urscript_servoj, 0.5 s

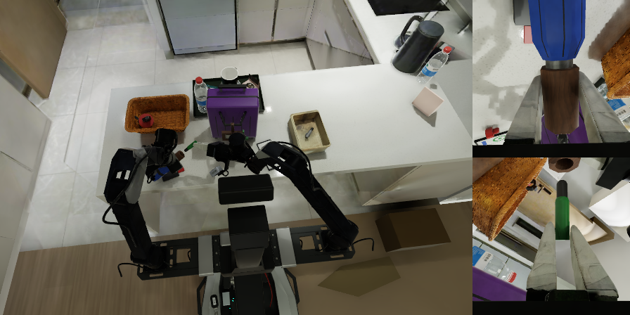R joints 46 144 -74 -64 20 -134, 395 154 168, 40 91 -10, -54 33 77, 14. L joints -15 110 -56 10 7 -133, 364 255 112, 41 0 -91, 79 50 36, 34. Camera -141 27 1065, 46 -3 -89, -10 -100 -2
servoj([0.7971, 2.5117, -1.2929, -1.1154, 0.3566, -2.3351]) # right
rq_move(218) # right
servoj([-0.2690, 1.9154, -0.9794, 0.1709, 0.1301, -2.3248]) # left
rq_move(167) # left

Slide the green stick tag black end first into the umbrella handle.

servoj([0.8219, 2.5422, -1.3113, -1.1425, 0.3320, -2.3389]) # right
rq_move(255) # right
rq_move(255) # left
